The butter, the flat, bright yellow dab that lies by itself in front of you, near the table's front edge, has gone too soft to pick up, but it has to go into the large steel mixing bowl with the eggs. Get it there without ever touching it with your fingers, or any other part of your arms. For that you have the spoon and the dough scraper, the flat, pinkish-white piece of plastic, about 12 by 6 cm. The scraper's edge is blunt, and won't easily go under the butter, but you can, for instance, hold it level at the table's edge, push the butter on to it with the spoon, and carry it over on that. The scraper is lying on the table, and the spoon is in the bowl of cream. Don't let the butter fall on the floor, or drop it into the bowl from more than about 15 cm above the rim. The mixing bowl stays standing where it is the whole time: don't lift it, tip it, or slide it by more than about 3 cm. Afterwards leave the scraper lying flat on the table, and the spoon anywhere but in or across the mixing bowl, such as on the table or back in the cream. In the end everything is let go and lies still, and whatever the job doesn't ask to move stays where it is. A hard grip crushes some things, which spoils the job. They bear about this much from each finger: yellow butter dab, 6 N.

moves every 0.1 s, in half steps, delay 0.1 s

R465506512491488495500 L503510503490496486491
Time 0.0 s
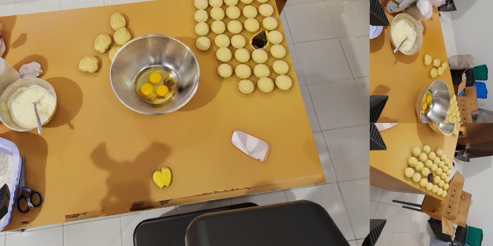C572 R627652305463558572588498547108e623664206 L401653273518557580597502476108e428659168

R427514526482476490500 L506522508482492471492
R398520538476462484489 L507524513478490468485
R384526544470456482489e608412592 L505526510479488466488
R392538544468458482482e592410610 L505522510486490472487
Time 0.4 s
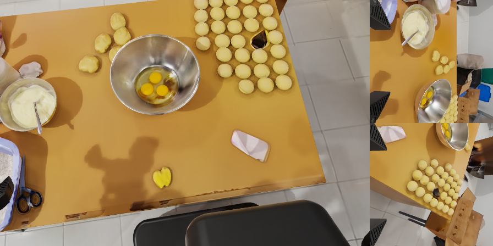C572 R612655311455570556578500563104e634656215 L402658274525563573597480484097e421656172

R410544539470462482486 L503518509488490477492
R427554527472470489484 L500516508489488482491e470444476
R440562517475478492489 L491516503487484481493e472446477
R442578499476486495489 L491520503488482479490e478458485
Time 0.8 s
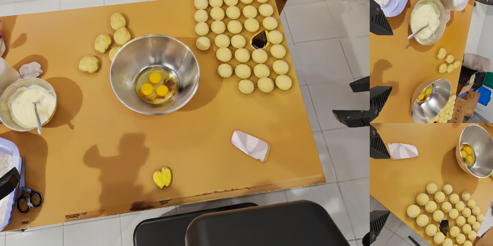C572 R594665318452583528561508579085e646642235 L404662277531564570593464492084e415651173

R439590487476490497493 L490522505488482479492
R437598472476494495500e505476539 L491528510488482477487
R439600466479496493500e496490539 L495530515489480476490
R437594460486492490500 L495540522486472472480e490452472
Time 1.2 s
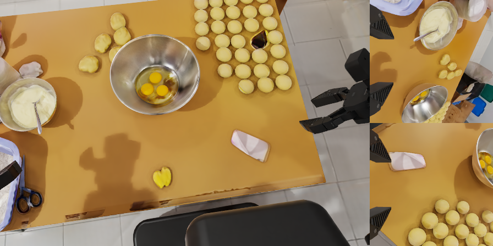C572 R581684315454588511556519581077e647638244 L403666279532565569586450507072e412646172

R434588456492488487500 L494550527482466471484e489432461
R440570458499484483500 L495574530477460474469
R447558463504484480500 L495580542480456475476
R458544468506484481500 L502578542494454477481
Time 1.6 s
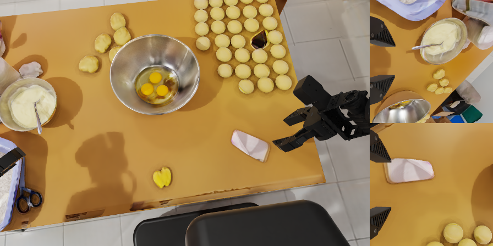C572 R569702306464593505552515584077e643640253 L401675287525567570569437535045e412639167

R463536472506486481500e480488557 L503572539505452483492
R468528475508486480500e475490559 L508560530519452485500
R477522478509486478500 L508548528529454488500
R485510489506492487500 L509536519526464489500
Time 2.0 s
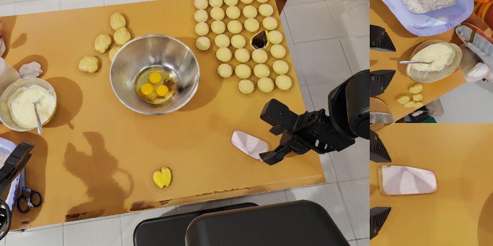C572 R562709301479597508545502589077e639639262 L398690294504559580545427552032e425651163

R490504497 L512522516524476491500
Re508478507 L505510510514488494500
Re509478505 L505504504
R504498501
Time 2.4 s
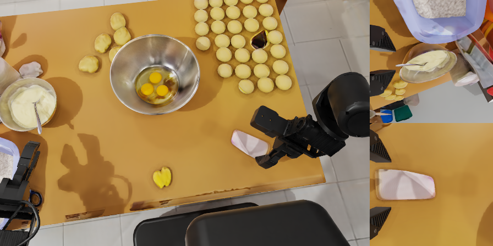C572 R560710300481598509543500590077e637638266 L400694296494548587534419547032e440661162

hold
hold
hold
hold
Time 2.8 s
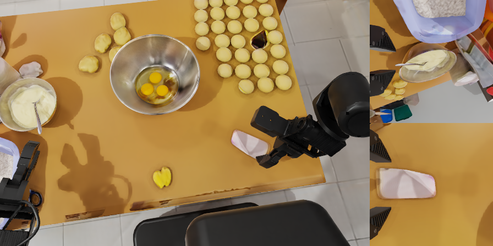C572 R561710300482598509543500590077e637637267 L400694296494548587534419547032e440661162

hold
hold
hold
hold
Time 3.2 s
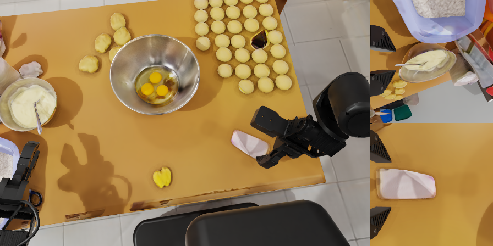C572 R561710300482598509543500590077e637637266 L399694296494548587533418547032e440661162

R498522499
R496544501499502502500
R494544492
R499536491e506490502
R498520493e505484506
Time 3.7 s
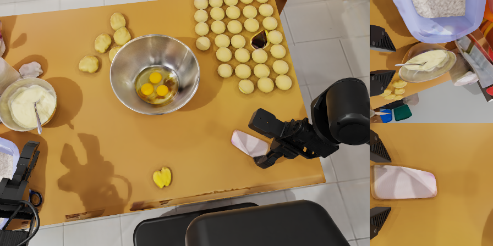C572 R560717300481598509544500590077e637639265 L399694296494548587533418547032e440661162

R505506497
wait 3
R500502500
R500504500
hold
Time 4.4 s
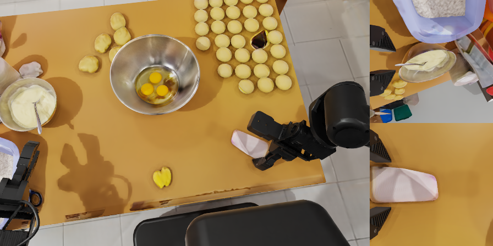C572 R560719300481598509543500590077e638637265 L399694296494548587533418547032e440661162

R500504500e503482511
R500506500e502480513
R506504502
R504506501
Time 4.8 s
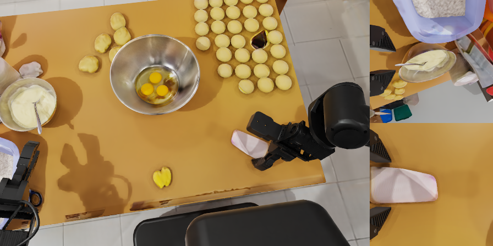C572 R560719299481598509543500590077e639635266 L399694296494548587533418547032e440661162

R504506501
R500500500
hold
hold
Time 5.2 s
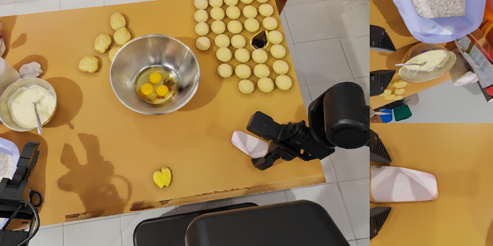C572 R560719300481598509543500590077e639635266 L399694296494548587533418547032e440661162

hold
R500498500500500500493
R500496500500500500493
R502496501500500500485
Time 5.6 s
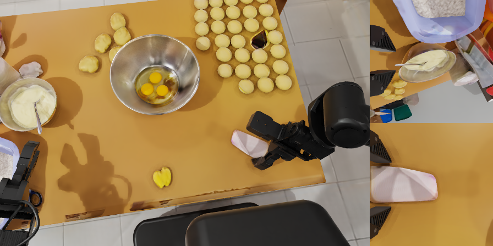C572 R560719300481598509543500590074e639635267 L399694296494548587533418547032e440661162

R502496501500500500488e508482502
R503498499500500500481e507480504
R503500497500500500486
R503500497500500500489
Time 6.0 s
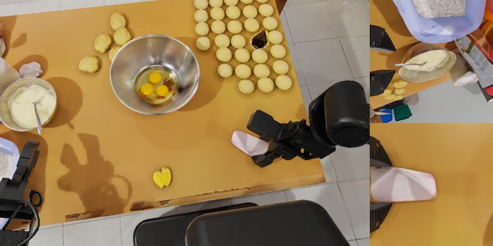C572 R559718300480598509544500590062e639633267 L399694296494548587533418547032e440661162

R503502497500500500489
R501502498500500500489
hold
hold
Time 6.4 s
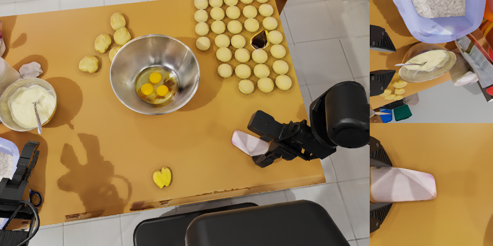C572 R560718300480598510544500590062e639632268 L399694296494548587533418547032e440661162

R486480485500498500490
R472460470500494500490
R441456454501488503490
R424464443502486501490
R411476422499480502490 Le489488495
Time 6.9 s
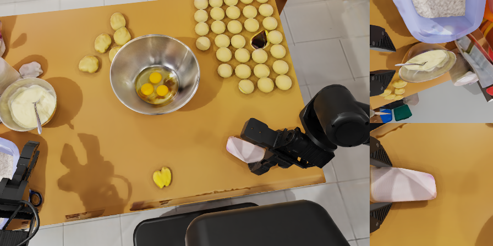C572 R553712292481598509540500592062e635635271 L399694296494548587533418547032e440661162

R409484422499478502490e433524553 Le488486492
R408490417499480502490e425524552 L507504498
R410492418499480502490
R412498414499480502490
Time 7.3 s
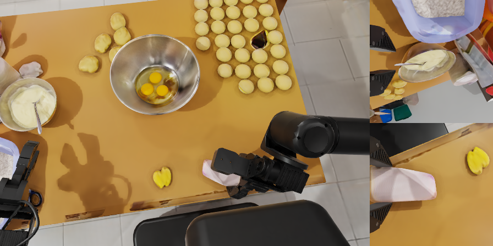C572 R535709276479598506527500596062e620641281 L399694296494548588533418547032e439660162

R411502416500480500490
R412506414498480499490e387516540 L501506523
R413508416500480500490e382506535 L503512545499496502500
R423514430502482501490 L504516554500496500494
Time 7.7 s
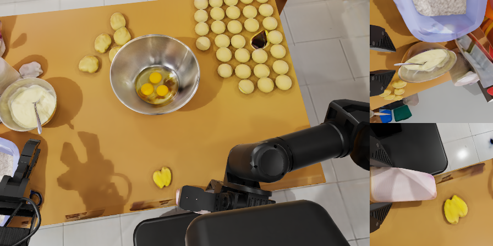C572 R516710258479598502514501599062e599647288 L399695299493548587534419548032e438661163

R430520434500484500490 L504518554501498498494e481524540
R456524459500492500490e437496508 L498516541500498500493e482514532
R479528479e471486512 L500514527500500500495
R496516505 L498508514500500500473
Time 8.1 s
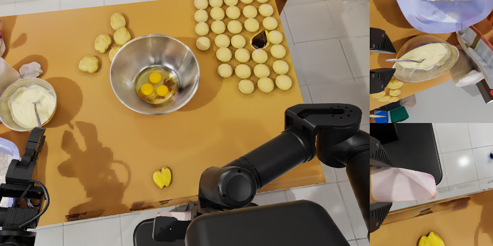C572 R505715246478598501505501600062e583649290 L400699309492549587533419548025e435665170

R499504504 L496502505500500500475
R496498505 L497500501500500500484
R497498503e496488507 L497502501500500500496
R497498503e496488507 L497502501500500500495
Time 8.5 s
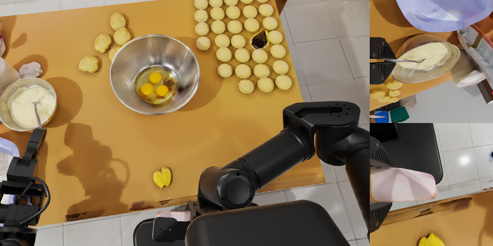C572 R505716246479598501505501600062e582648291 L400699310492548587533419548005e435666171

R498498506 L498502499500500500496
L500500500
hold
R497502501 L501468496501506503495
R497506503 L505434491502512507496
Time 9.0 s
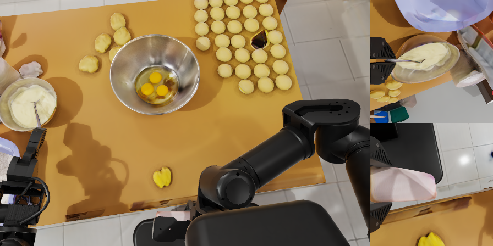C572 R505716247478598501505500600062e582647291 L400698310493548587533419548005e434665171

R496510505 L511424485504524514496
R498514506e496490507 L524434478505536518496
R499516502e498490508 L532462470506546523496
R500514506 L542484467507552525496
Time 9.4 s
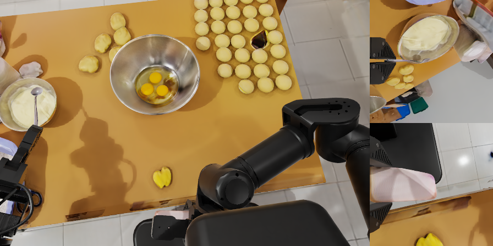C572 R504718247478598501505501600062e581647292 L405684307508545589551421535005e426657168

R501512503 L543502463505554525496
R501510503 L546502466507556525496
R503508499 L546502466506556527496
R503504499 L550502467506556527496
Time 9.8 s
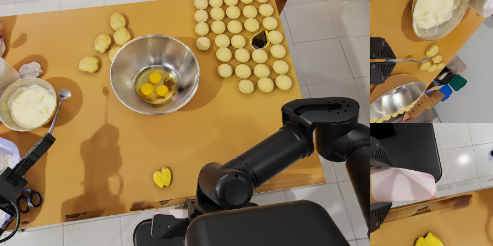C572 R503719248478598501505500600062e581646292 L416683300536544582573432504005e416647168

R503504499 L550500467507556525496
L552500468507556525496
L551500478509556526496
L553500485509558526496
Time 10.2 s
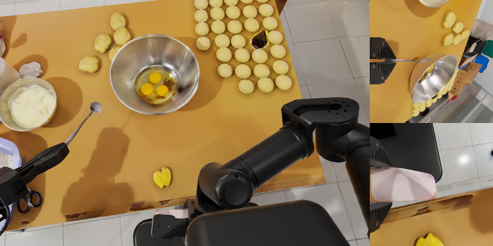C572 R504720248478598501505500600062e581646292 L427684293559549564579448467005e407638173

L551502491507558525496
L547502496507556525496
L547504498507556525496e459468571
Re498490506 L547504498507558525496
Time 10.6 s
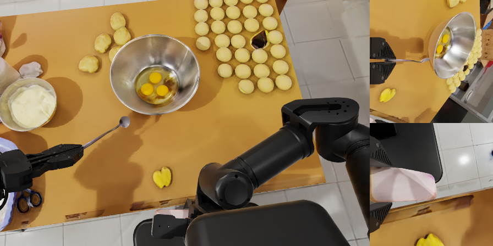C572 R504720248478598501505500600062e581646292 L437684291571559539565466432004e397629185

Re498490506 L546502500507556523496
R499496504 L547506498507556523496
L548524488507544519496
L550540482503534516496
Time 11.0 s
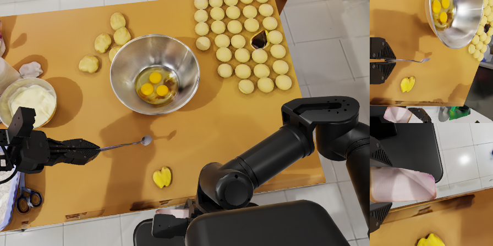C572 R504720248478598501505500600062e581646292 L447685291570570514538480410004e391621200

L544552474500518508496
L537552474499506502496
L521534479
L509510490
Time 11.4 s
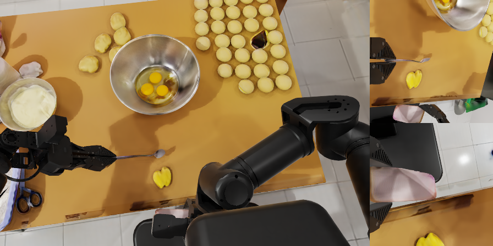C572 R504720248478598501505500600062e581645293 L455695287567573507529483406004e390618207

hold
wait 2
L498504499512512502496
L494508500524522505496
L488514498529526507496
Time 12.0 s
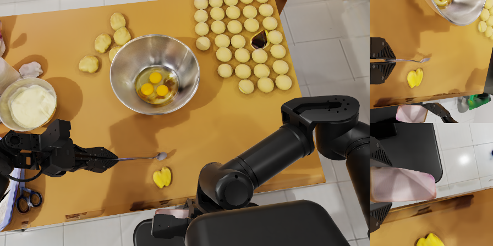C572 R504720248478598501505500600062e581645293 L455696287567574508522490403004e390618207

L488516498533528508496
L490514493524520505496
L493510487516512503496
L495506482508506502496
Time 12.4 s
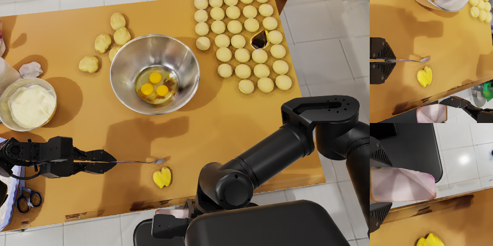C572 R504720248478598501505500600062e581645293 L453698286565575511505510401004e390619205

L501504475
L505500470
L505500464
L507498458
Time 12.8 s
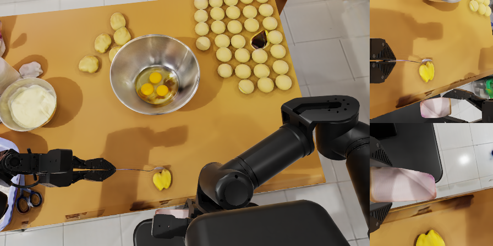C572 R504720248478598501505500600062e581645293 L453699280564576511503512401002e392623198

L507498456
L507498456
L507498456
L507498464
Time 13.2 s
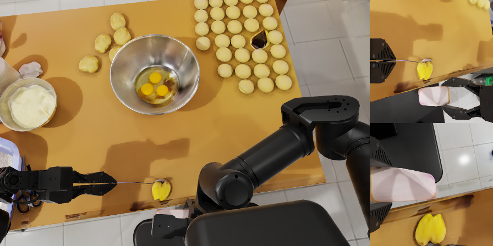C572 R504720248478598501505500600062e581645293 L454699271564576511503512401002e395626187

L504498472
L502498486
hold
hold
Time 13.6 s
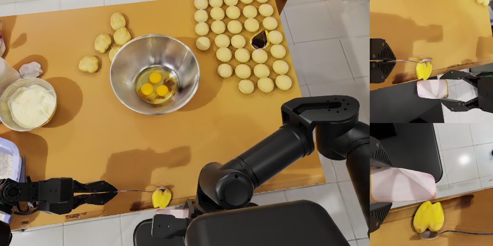C572 R504720248478598501505500600062e581645293 L455699266565575512503512401002e398628181

hold
R494502500500498500490 L500500492
R485502500 L502500482
R491502503 L504500472
R497500503 L506500468
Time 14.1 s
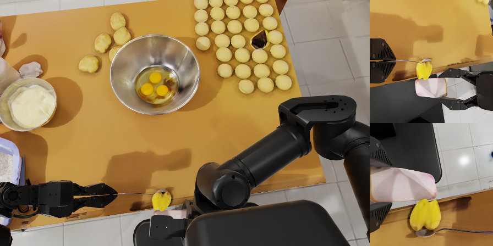C572 R502720247478598501504500600062e580645293 L455699264564576512503512401002e399628179

L504500468
L504498468
L504498468
L504500468
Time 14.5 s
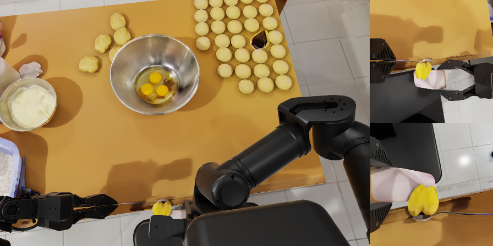C572 R502720247478598501504500600062e579645293 L456699257564576512503512401002e403628172

L504500474
L504500480
L501498490
hold
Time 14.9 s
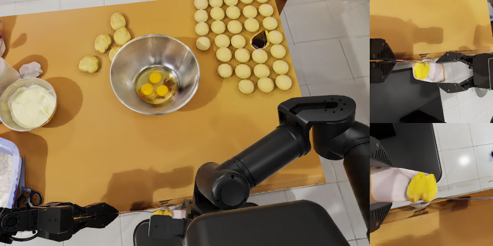C572 R502720247478598501504500600062e579645293 L457699253564576512503512401002e406627167

hold
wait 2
L496496513499496497498
L494490527497494495498
L482502524490480484498
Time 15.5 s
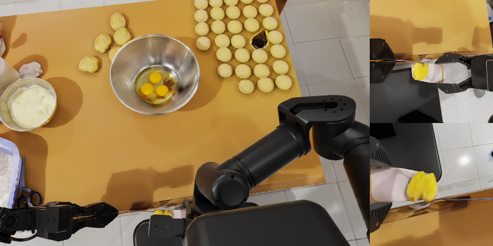C572 R502720248478598501504500600062e579645293 L457698254566575512505512401002e406628167

L472514514484466476498
R500484500 L465526506478458470498
R499468502 L465526504477456468498
R497448524 L463532503477454468498
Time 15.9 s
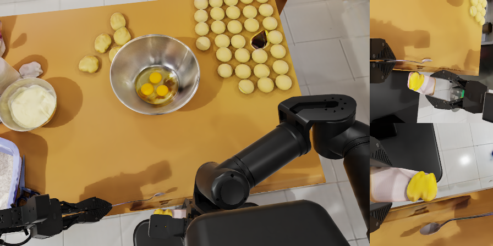C572 R503718248479598501505500600062e579643294 L452700257575563521529496404002e407630167

R497436545 L465530504477454466498
R494430580 L468536509477454468498
R494432601 L470542516478456468498
R492436621 L480540517483466474498
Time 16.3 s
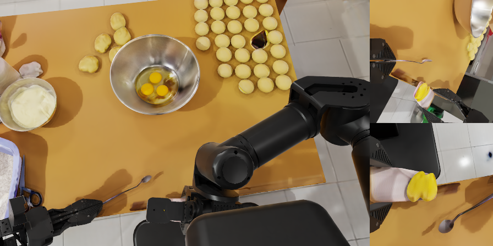C572 R502706258479598499503502600062e581634298 L445706258579548538555471422002e411635164

R494438622 L485536516485472481498
R493444624 L492518512493484489520e515522498
R493450625 L497508503497496497520e509514499
R494458628 L487492494500500500521
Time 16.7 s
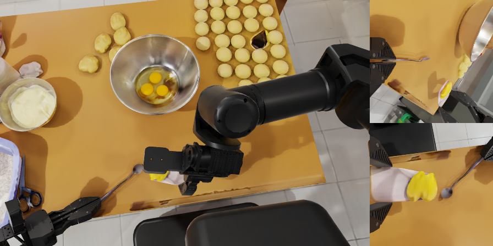C572 R501694281479598500503501600062e585622302 L443711261578542547562458434010e414639164

R493462625 L475480486500500500511
R492472606e498468506 L462458480500498500513
R491480583e498468506 L457442476499498502510
R497486577 L460422479499500502506
